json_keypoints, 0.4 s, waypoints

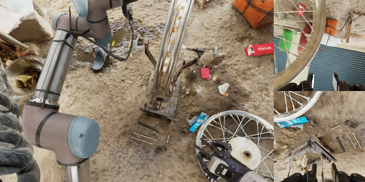R 348 -300 255, 45 45 -77, -71 70 0, 31. L 883 -75 527, 56 -82 -11, 80 57 -17, 40. Camera 365 -77 851, 29 11 -95, 15 -99 -7
{"right": {"points": [294.0, -354.6, 347.1, 366.6, -318.4, 255.1, 330.2, -282.2, 254.9]}, "left": {"points": [815.7, 23.7, 539.3, 907.3, -57.5, 521.5, 858.8, -92.0, 531.9]}}

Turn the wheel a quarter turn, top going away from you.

{"right": {"points": [293.9, -355.6, 346.4, 365.8, -318.8, 254.1, 329.5, -282.8, 254.3]}, "left": {"points": [814.0, 24.9, 544.7, 905.5, -56.4, 527.1, 857.3, -90.7, 537.1]}}
